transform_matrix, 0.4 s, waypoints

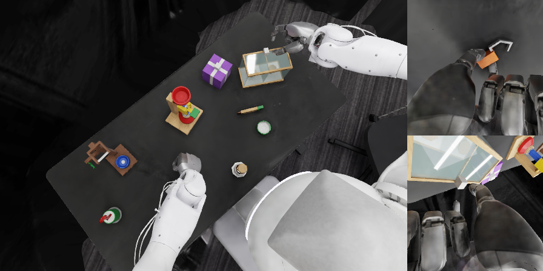R 515 -441 174, 33 37 -87, -74 67 1, 38, tips -48 -73 200, -46 -120 199, -22 -77 98, -3 -78 93, 16 -85 82. L 427 113 13, 22 26 -94, 77 -64 0, 19, tips -46 78 195, -47 105 194, -28 75 100, -8 77 94, 9 86 86. Camera 335 103 996, 14 -13 -98, -69 -72 0
right matrix: -0.586 -0.739 0.332 0.515 -0.639 0.673 0.371 -0.441 -0.498 0.005 -0.867 0.174; gripper: 0.038; thumb: -0.048 -0.073 0.200; index: -0.046 -0.120 0.199; middle: -0.022 -0.077 0.098; ring: -0.003 -0.078 0.093; little: 0.016 -0.085 0.082
left matrix: 0.605 0.766 0.219 0.427 0.719 -0.643 0.264 0.113 0.343 -0.002 -0.939 0.013; gripper: 0.019; thumb: -0.046 0.078 0.195; index: -0.047 0.105 0.194; middle: -0.028 0.075 0.100; ring: -0.008 0.077 0.094; little: 0.009 0.086 0.086

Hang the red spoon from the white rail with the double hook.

right matrix: -0.586 -0.740 0.330 0.515 -0.639 0.673 0.374 -0.441 -0.498 0.008 -0.867 0.174; gripper: 0.040; index: -0.045 -0.119 0.199
left matrix: 0.605 0.765 0.222 0.427 0.718 -0.644 0.265 0.112 0.346 -0.001 -0.938 0.028; gripper: 0.005
